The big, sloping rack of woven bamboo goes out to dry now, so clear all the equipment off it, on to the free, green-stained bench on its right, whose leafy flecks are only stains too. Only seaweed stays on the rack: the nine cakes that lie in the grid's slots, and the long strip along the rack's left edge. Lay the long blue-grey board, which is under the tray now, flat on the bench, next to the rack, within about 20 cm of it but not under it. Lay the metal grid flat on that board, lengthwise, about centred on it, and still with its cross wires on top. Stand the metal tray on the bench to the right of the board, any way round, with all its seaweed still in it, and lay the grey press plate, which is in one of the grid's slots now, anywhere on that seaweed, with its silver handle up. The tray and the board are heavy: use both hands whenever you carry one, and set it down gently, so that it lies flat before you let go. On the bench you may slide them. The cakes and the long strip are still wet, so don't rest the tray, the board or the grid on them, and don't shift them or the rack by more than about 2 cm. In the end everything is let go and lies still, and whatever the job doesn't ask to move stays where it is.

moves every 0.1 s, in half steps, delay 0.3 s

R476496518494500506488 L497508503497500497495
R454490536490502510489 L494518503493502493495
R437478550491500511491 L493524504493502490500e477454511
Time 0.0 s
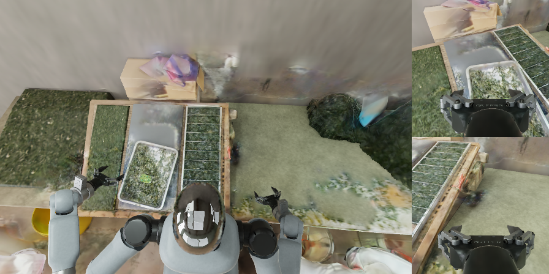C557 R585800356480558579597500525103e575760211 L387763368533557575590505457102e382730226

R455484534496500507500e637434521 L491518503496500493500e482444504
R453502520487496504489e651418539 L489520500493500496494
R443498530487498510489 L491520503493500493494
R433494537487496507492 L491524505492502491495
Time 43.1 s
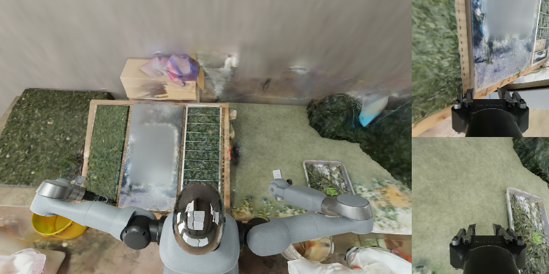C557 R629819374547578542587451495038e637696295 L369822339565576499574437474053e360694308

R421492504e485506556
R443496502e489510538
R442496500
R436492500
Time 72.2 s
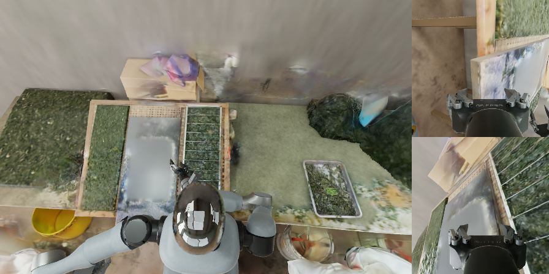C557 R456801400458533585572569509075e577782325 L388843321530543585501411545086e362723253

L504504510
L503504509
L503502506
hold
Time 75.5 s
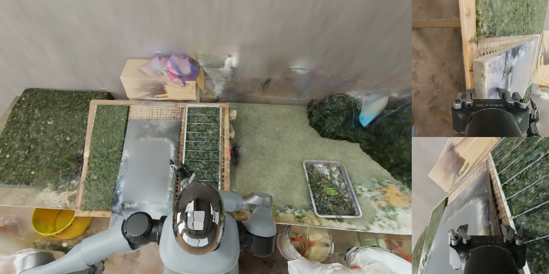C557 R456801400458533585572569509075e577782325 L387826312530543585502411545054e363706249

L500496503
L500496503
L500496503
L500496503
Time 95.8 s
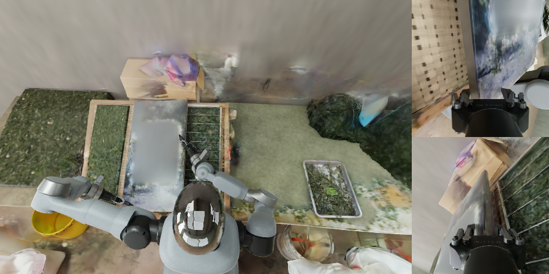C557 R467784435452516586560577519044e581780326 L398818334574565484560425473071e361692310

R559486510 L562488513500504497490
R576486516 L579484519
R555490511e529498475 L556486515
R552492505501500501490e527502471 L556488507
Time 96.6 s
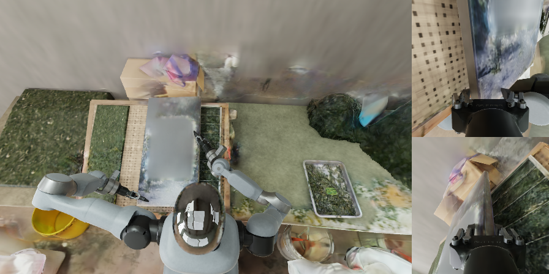C557 R490781441453515587560578519043e596776319 L420815340575564483558424472070e362689312

R562494498 L565494501
R579496502e538490458 L581490503
R557496501e522496468 L556490504502502496490
R555498500 L556490504e512498527
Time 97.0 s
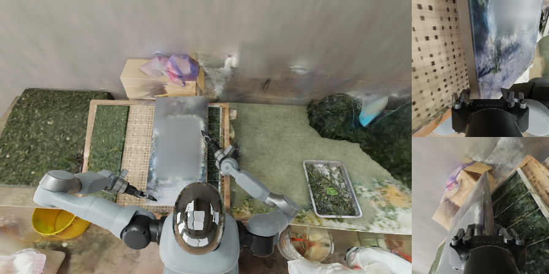C557 R502781441453515587559578519043e603774314 L432814340575564483558424472070e363688314

R564496497 L566494503e516496537
R581494500 L582490505
R557494501 L556490504
R554496501e519490474 L555490503
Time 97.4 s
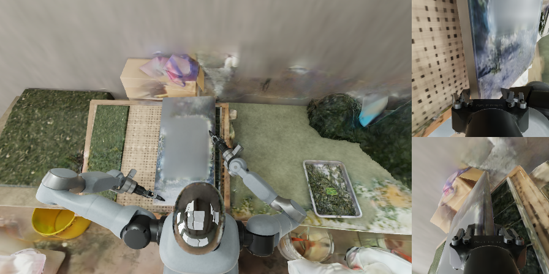C557 R513781441453515587559578519043e609771308 L443814341575563483558423472070e364689317

R562496498501500501490e522488468 L564494503e518500539
R583498500 L582490505502502496490e523502547
R561500503 L558490505
R557500501 L556490504
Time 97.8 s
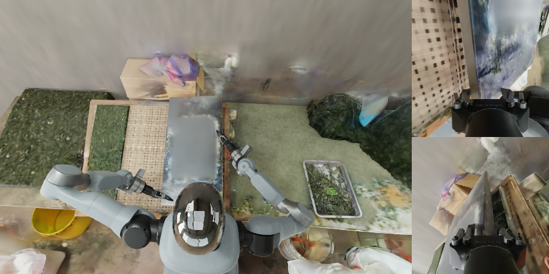C557 R525780441452514587559578520043e615768303 L455814341575563483558423472070e366689322

R565498499 L565494504
R583498500 L582488505
R561498503e515488478 L558488505
R559498501e512492478 L556490504
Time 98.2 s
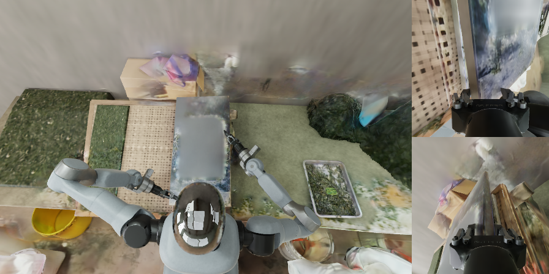C557 R537780441453514587559579519042e619764299 L466814341575563482558423472069e370690329

R566498500 L565494504501502499490
R585498502 L579490507
R562498501 L556490507503502494490
R559498501 L555492505
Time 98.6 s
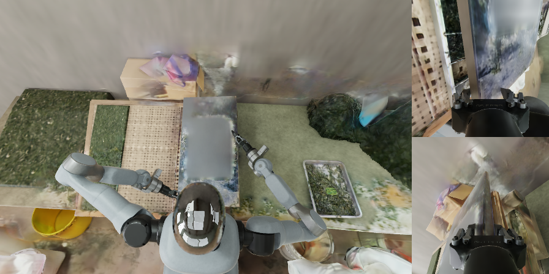C557 R548780441453514587559579519042e623761294 L478813341575563482557423472069e374691336

R568498499500502500490 L565494504
R588494502 L580490509
R562496501e507490485 L558490508e519516523
R559498501e506494486 L555492508e519520523
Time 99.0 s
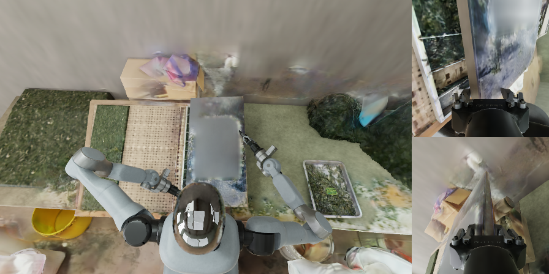C557 R560780441453514587559579519042e626757291 L489813340576562481557423472069e380693343

R569498500 L565494507501502499490
R586498500 L579492507
R565496501 L556490510504502496490
R562500498 L554492507
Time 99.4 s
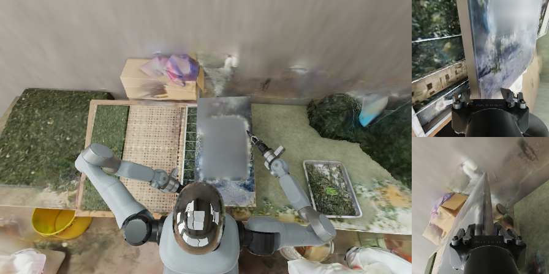C557 R572780441454514587559579519042e628755288 L501813340576562481557423472069e385696350

R569500497 L565496507
R589500498 L580490509
R566498500e503496492 L555490511e526518519
R564500500499504499490e502500493 L554492510503502497490e526520519
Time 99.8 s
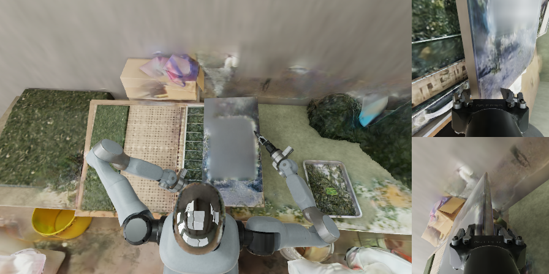C557 R584781441453514587559579519042e629752287 L512813340575562480557423472069e393698356

R572502497 L563496508
R588504496 L576496510500502497490
R567500497 L555492511
R564500497499504499490 L552494511
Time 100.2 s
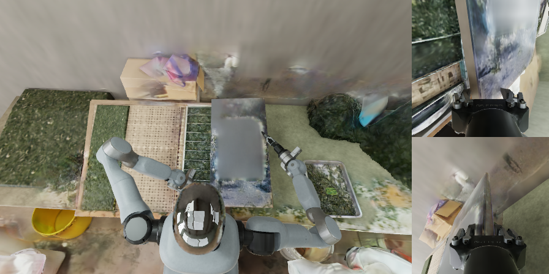C557 R595782440454514588559579518042e630751286 L524812339575562479556422472068e401702362

R574506493 L563496508503500497490
R591510493497504500490 L575496509502502496490
R571508496 L555492514
R569512494496504498490 L552496511502500496460
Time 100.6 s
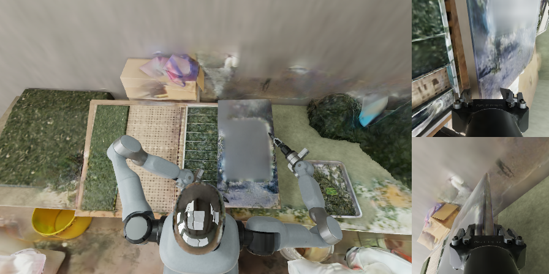C557 R606784439454515588558579517042e630750286 L534813338575562477556422472067e410705366

R571512490 L559502507500500497460
R589516489496506498490 L572500509500500497460
R571512493496506498490 L551496512
R565518490496506498490 L548498510500500497490e521532505
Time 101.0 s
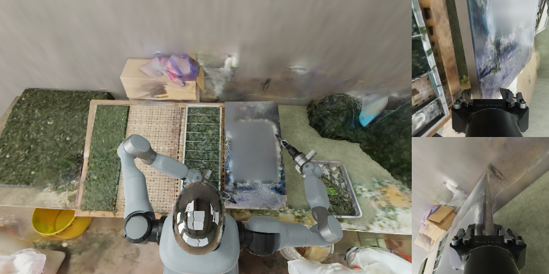C557 R618787438455516588558580515042e631749287 L545814337575562475555421472065e419708369

R570520486497504500490 L554506504499500499490e525542503
R581528483494504500490 L565506501497500497490
R562516490 L547500508
R553524486497504500490 L537504504499500499490
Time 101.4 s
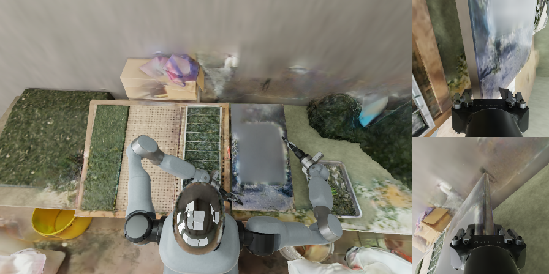C557 R629791436456519588559580512043e630749289 L554815335574561473555421473064e426713371

R550538480494504500490 L535512494494500500490
R557554473490506501490e500494517 L543516487493500498490e523548498
R546532481494504500490e503490514 L531508498e507540496
R530532482494502500490 L518510496497498497490
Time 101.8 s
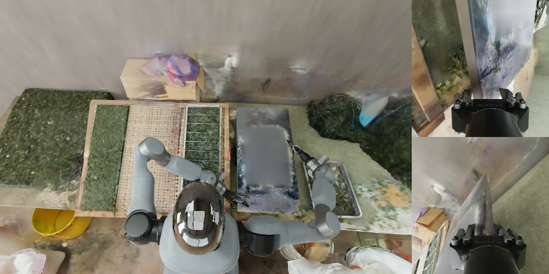C557 R638798433457522588558581509043e630750293 L562817332574560470555420476064e432718372

R520542478492502500490 L513512488493498498490
R520562469489504500490 L510518479490498498490
R519540476493504501490 L509514489
R515542478493502501490 L503518492494500500490
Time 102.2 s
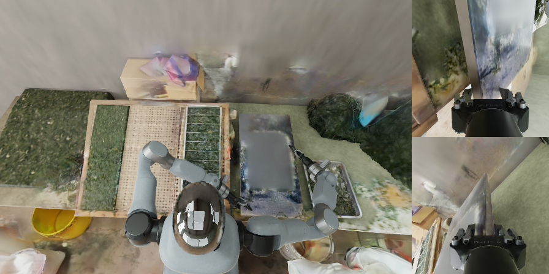C557 R643808429457527586558581504043e629750295 L566820328573559466556419480064e435725371

R512548475492502500490 L502520487492500500490
R511562471489502500490 L502524482490498498490
R512560475492502500490 L503528486493498498490
R513550482494502500490 L503530494496498498490
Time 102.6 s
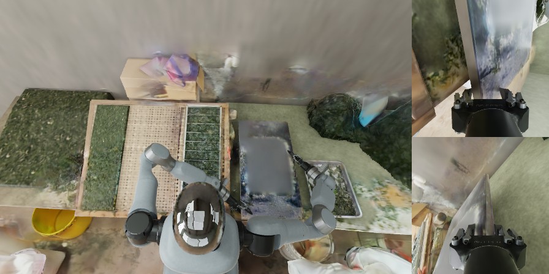C557 R643819425458532585558582498043e627753296 L566823323573557462556418485064e437729371

R516532490496502498490 L506524503
R517522492 L506522506499500496490
R519518493497502497490 L507520507
R517518495 L505520509
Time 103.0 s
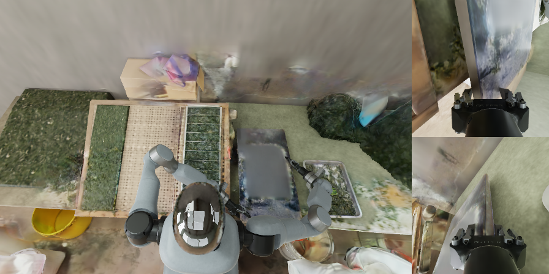C557 R642832420457538582558581493043e625756299 L566829318573555459556418491064e441731370

R516510496 L507508507
R517512495e503492506 L507506507500498497490
R516512493497504497490e503492506 L507504507
R517514492494502497490 L506506506
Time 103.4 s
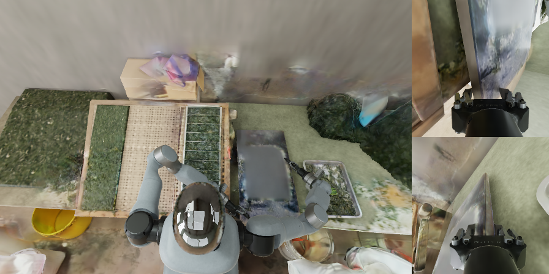C557 R642835420457539582558581492043e623758302 L566833318573554458556417491062e446731370

R514510492 L506506506499500496490
R517512492 L506506506
R516516490 L504506504
R517518489 L504504504
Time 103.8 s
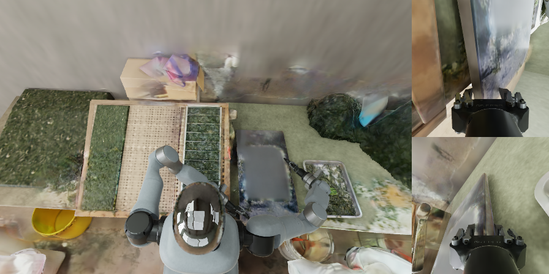C557 R642837420458539582558581492044e623757303 L566834318574553458555417492060e448731370

R516514490496502496490 L506502506
R516510490496502496490 L507500504
R516506490 L507496504
R516506490 L506496506
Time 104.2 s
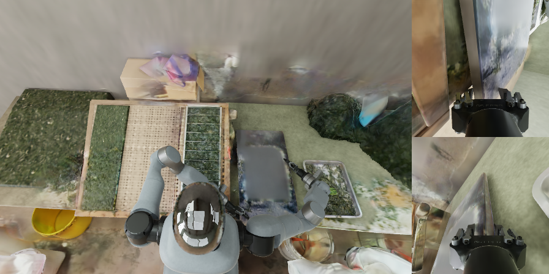C557 R642838420458539582558581492044e621758305 L566836318574552458555417492059e450731370

R516504490 L506496506
R516504490 L506496506
R517504492 L506496506
R516504490 L504496504
R516504490 L504496504
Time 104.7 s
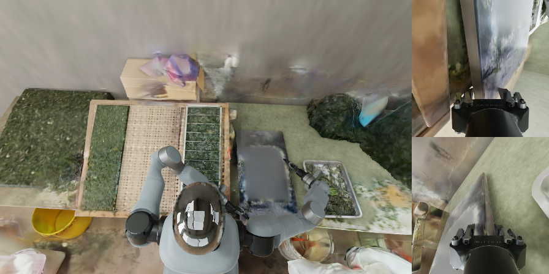C557 R642839420458540582559580491045e622758305 L566836317574552458555417493058e450731370

R516504490 L504496504
R516504490 L504496504
R516504490 L504496504
R516504490 L504496504
R516504490 L504496504
R511506495497502489514 L506496503507492507514
R506508497495502480505 L506496500515486516506
R499502499496502476507 L500494494518484519508e467506501
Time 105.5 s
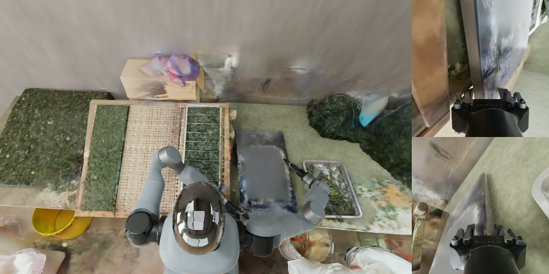C557 R642839420458540582559580491045e622758304 L566836317574552457554416493058e450731370

R500502497498502474500 L497490486515484519500e477508500
R500502497496500476500 L489494483514484520500
R504502499496500479500 L483494480512486519500
R513504496496502482500 L478496480508488514487
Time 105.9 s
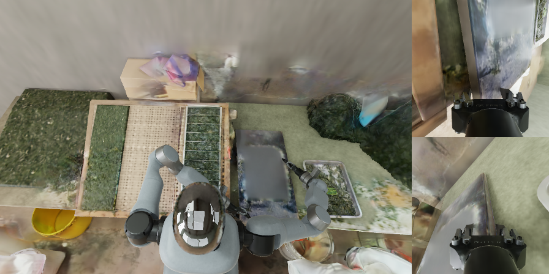C557 R642840421465547581569571489052e626755298 L567837320571565472565425489067e447731370

R523504492496502484500 L474500481505492511487
R531506489497502491487 L471504484501496504476
R537506489499502496487 L473504487499500501482
R538506491497504497490 L475506491497502500488
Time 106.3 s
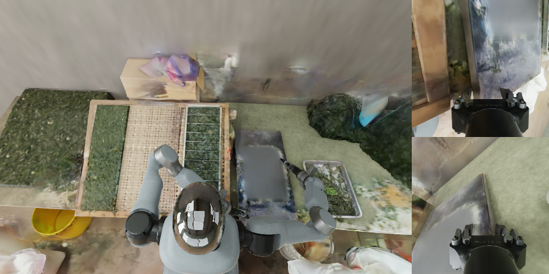C557 R640841422471552580578561489053e628752293 L563838320564576487575435489063e446731370

R533504494 L479508492
R526502492497504497509 L483504491499502501508
R523496492497504497509 L490496490500502503509
R524488491497504497509 L492490491500502503509
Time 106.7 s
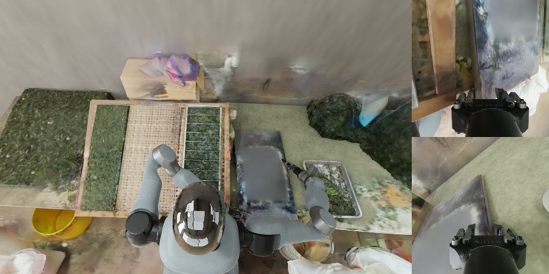C557 R642841421471553580579560489042e628752294 L560838320564576488575435490043e444730371

R529484489 L492486491e476510498
R529490489 L490494490e476516495
R527500491 L490502487
R529504489 L490506487
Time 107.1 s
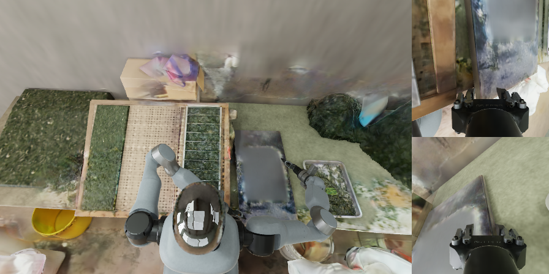C557 R641839422471553580579560489050e629751293 L559836320564576489575435489052e443729371

R529504489 L490506490
R529504489 L490508490
R529504489 L490508490
R523504492 L493506493
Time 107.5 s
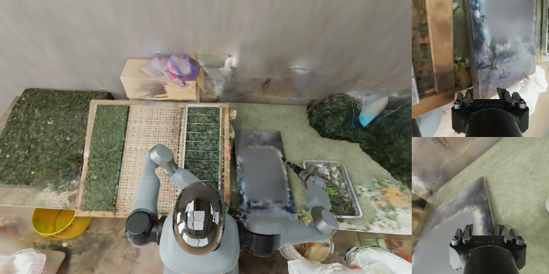C557 R641838422471553580579560489051e630750292 L559834320564576489575435489053e441731371

R513502496 L493504496
R507502499 L496504498
hold
hold
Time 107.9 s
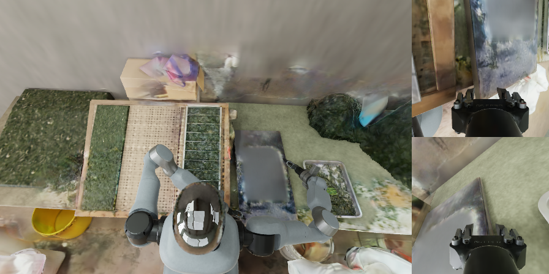C557 R644838421473554580580559488051e630750292 L558835319563576488576436489053e441731370

hold
hold
R504482496 L496476501
R507464490 L490450501
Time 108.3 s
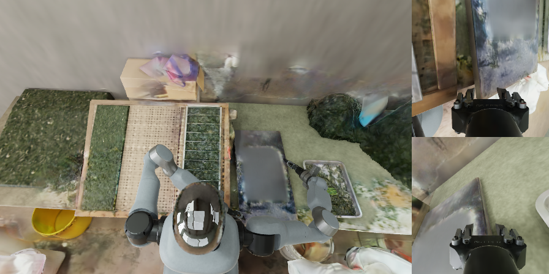C557 R645839420473554580580559487051e630749292 L558835318563577488576436489053e440731371

R513444485 L486418508503502497500e443478502
R513436482 L480404514506504497500e432472499
R499426482501498499500 L472416532517510498500
R482420481500496497500 L468432547527518496500
R452438488499494496500 L465456556528518498490e459438498
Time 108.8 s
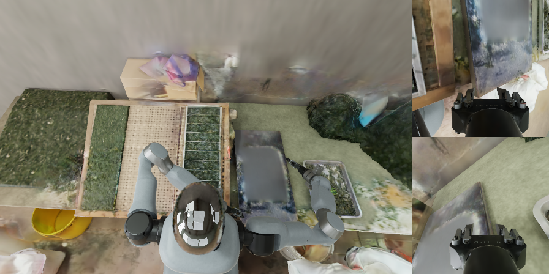C557 R647831418473554580580559487051e633744288 L555825320562577488576437487053e434726371

R432456496500494494500 L465472553525516501490e465452495
R432476499500494497500 L477482536520512500493
R432480499500494497495 L479482539521514499492
R434476500500494494495 L472482543523516500493
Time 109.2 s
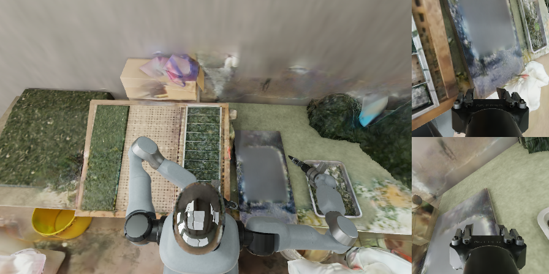C557 R644817416474555579582556487051e637733281 L548814330563578495573439468048e425714371

R435478499500494497500 L476482542520512500495
R435478499500494497494 L475482538520512500493
R434478500499496496495 L468482539524516499494
R438476502500496497500 L472486538521512499500
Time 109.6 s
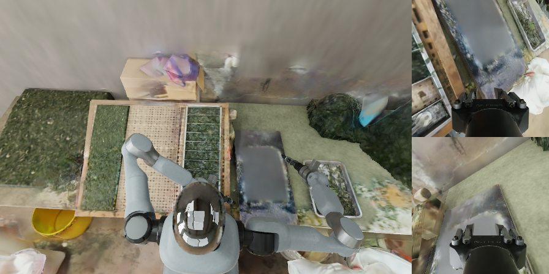C557 R631813416473556578584554490048e638727278 L543811338562578501569446452039e421706370

R435476501500494497495 L468490533518512499495
R434474500500494494500e500498492 L464488535521516499495
R436474503500494497500e499502493 L465490533520512500500
R435478499500494497495 L464490529520512500500
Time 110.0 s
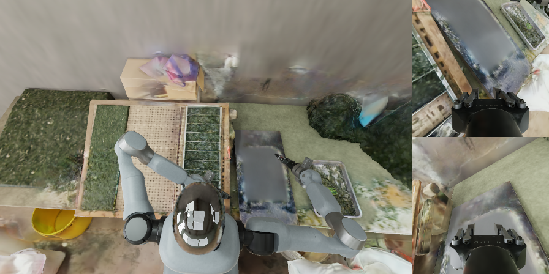C557 R620810415473558577585551491043e639724277 L537808346563577507563454438033e416698368

R431482497499496496500 L458490532523516500500
R434478500 L461494529518512499500
R434476500501494499500 L460496527518512499495
R431478500502494496500 L454496530523514500495
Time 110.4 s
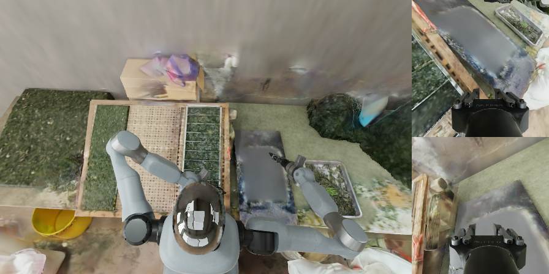C557 R609806415473560576587548493038e639724276 L530806353564576512556465425029e410692364

R434480500502494496500 L458496529520512500500
R429482498500494497494 L457496525518512499500e455492474
R428484497499496496494 L450496529523514498500e450494468
R432484499500496497495 L454500524518512499500
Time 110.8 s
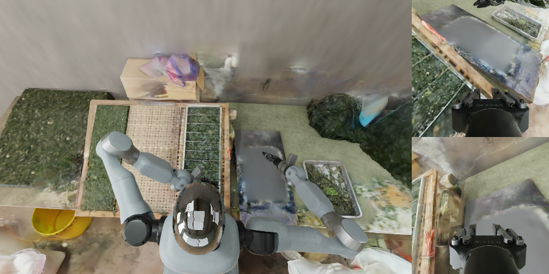C557 R597802415473560575589546496037e639725277 L521806359565574517548477415025e403688360

R429484498501494499500e493538507 L453500523520512500500
R428486497502494496500e490544510 L447498529524514499500
R431490494 L451502524518510499500
R429492493499494499500 L451504524517510500500
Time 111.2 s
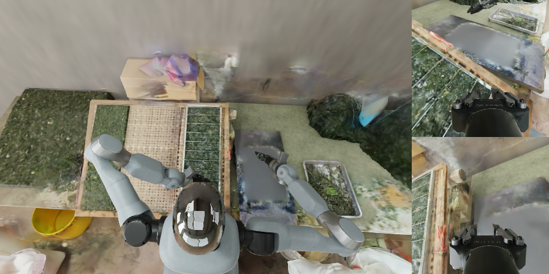C557 R585800415473562574590542497031e638729278 L512806364568570521539490408025e395686355

R428492494500496497500 L444502529523514500500e453504459
R431490494501496499500 L447502529520512500500e456508462
R429494490500494497495 L448502527518510499500
R428494491499494496495 L446500530524514499500
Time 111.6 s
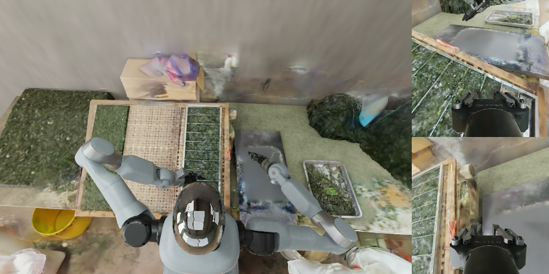C557 R573798414473563573592540499031e636736281 L502806369570567525529504405025e389685349

R429496493 L447506529520510500500
R431498491501496499500 L447504529520512500500
R427500490502496496500 L443502530524516499500
R428498489500494497500 L446504530520510500500e465514464
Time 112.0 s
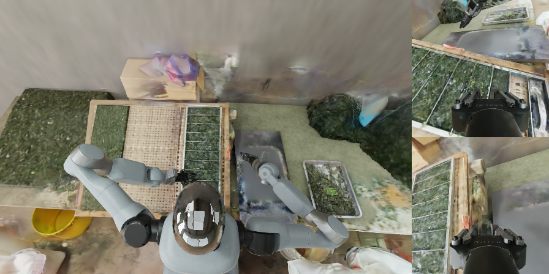C557 R560797412473564572593537501028e633744285 L491807374573562528520519404025e380686341

R431500489499494499500 L446504530520510500500e465518461
R435502490 L448500527521512499500
R434502489500494500500 L446504530518510499500
R461500494e491508522 L468502519510506499500
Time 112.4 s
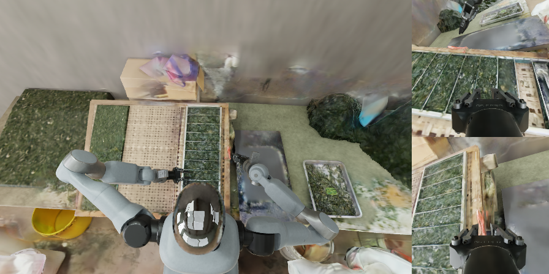C557 R548798410474565571594535503027e629752290 L481808378576558529511533406025e375687335

R470500495 L474502516508504500500
R470502495500500497500 L479500512511506500500
R463502494 L473500515511504500500
R468498495 L480498514508504500500
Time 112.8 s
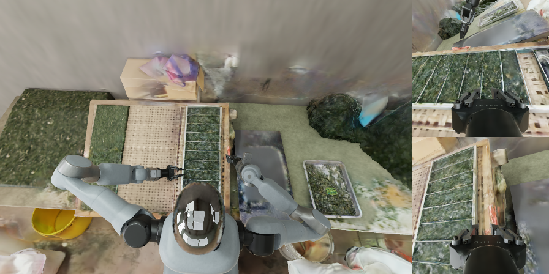C557 R538798409473566570594534505027e625757295 L472808382578554530505543410025e371690331

R477498497500498500500e500496517 L483500511506504500500
R482498498e502490517 L487498510506504500500e488514484
R486500497 L489500508e485516481
R489502497 L491498508504502499500
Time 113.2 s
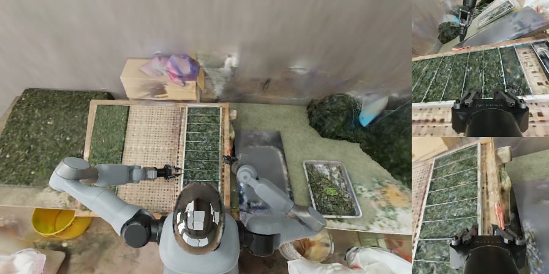C557 R533799408473566570594533505027e623760298 L468809384579553530501549413025e369691329

R486500497500498500500 L491498508
R484498498 L490500507504502499500
R487498498 L491500505
R490500498 L496498504
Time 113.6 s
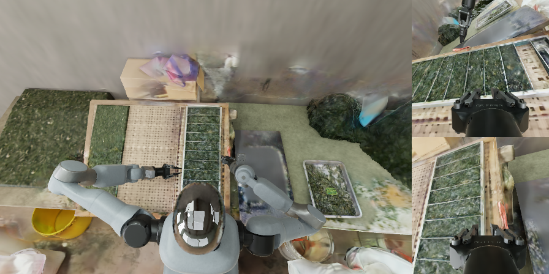C557 R531799407473567570594532506027e623759300 L466809385580552530499551414025e368693326

R494500500e504492507 L500496503e495506491
R496500498e504492507 Le495506491
L503498503
hold
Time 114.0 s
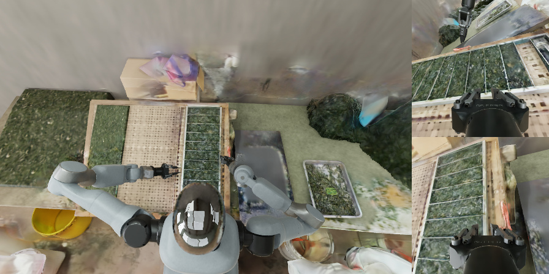C557 R529799407473567570594532506027e622760301 L465809386580551531499553415025e367693326

hold
hold
hold
hold
